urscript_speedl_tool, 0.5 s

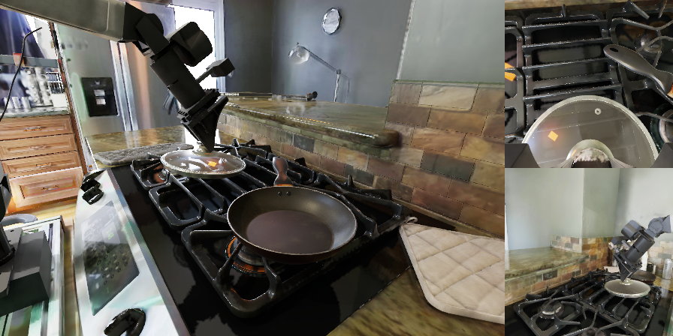R -104 159 560, 54 81 22, 45 -6 -89, 41. Camera 307, 0 36 93, 100 -1 0

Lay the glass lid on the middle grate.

speedl(in_tool([-0.068, -0.004, 0.056, 0.00, 0.00, 0.01]), a=5)
rq_move(255)
